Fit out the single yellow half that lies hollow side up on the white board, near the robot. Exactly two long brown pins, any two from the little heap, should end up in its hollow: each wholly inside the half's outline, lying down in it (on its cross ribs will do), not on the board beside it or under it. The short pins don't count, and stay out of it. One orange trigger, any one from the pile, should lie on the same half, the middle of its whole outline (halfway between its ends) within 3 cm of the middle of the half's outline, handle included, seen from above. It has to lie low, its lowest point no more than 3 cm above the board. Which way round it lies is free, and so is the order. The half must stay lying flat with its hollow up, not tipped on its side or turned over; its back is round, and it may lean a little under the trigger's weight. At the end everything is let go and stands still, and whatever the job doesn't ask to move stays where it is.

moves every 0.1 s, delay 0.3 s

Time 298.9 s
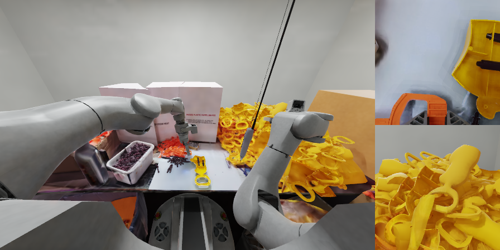C528 R630567391546535582587499451119e538583289 L502634396519598491516488402015e471520326 E500527

L506490468496499494490
L503491474498499496490e450466506
L501490479499499497490e460477501
L502493481500498497490
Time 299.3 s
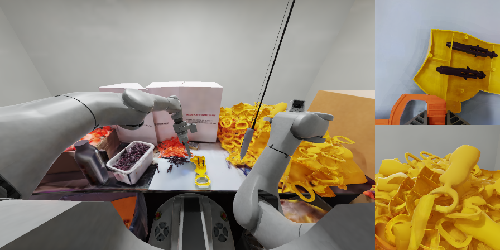C528 R630567391546535582587499451119e538583289 L504631386527594481515477404015e464516327 E500527

L502495482500499497490
L502494485500499497490
L503495490
L503490490507499496490
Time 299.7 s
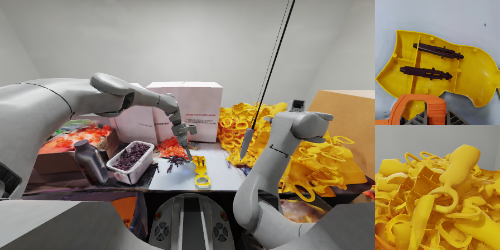C528 R630567391546535582587499451119e538583289 L505628377531593480515475404015e448506328 E500527

L505484489514498493490
L501486491509498495490
L499492497503499498490
L502497500
